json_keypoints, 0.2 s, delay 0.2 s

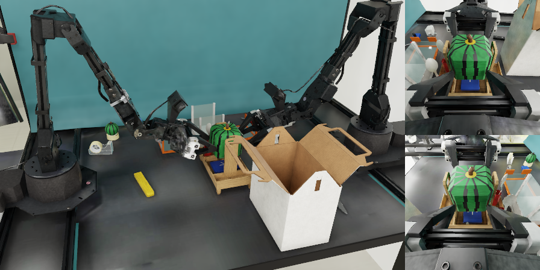R 18 -51 112, -2 94 -34, 100 2 -1, 61. L 15 47 117, 3 -94 -34, -100 -4 2, 61. Camera -811 277 627, 84 -21 -49, -24 -97 0
{"right": {"points": [21.0, -163.5, 153.4, -22.3, -51.8, 112.5, 58.7, -49.9, 112.0]}, "left": {"points": [10.9, 160.3, 156.8, -25.6, 45.7, 117.2, 55.4, 49.1, 115.8]}}

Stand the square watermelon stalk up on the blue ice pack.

{"right": {"points": [20.8, -160.5, 117.3, -22.0, -47.5, 79.4, 58.9, -45.7, 79.9]}, "left": {"points": [11.5, 158.8, 120.1, -25.7, 43.5, 83.2, 55.2, 46.2, 82.2]}}
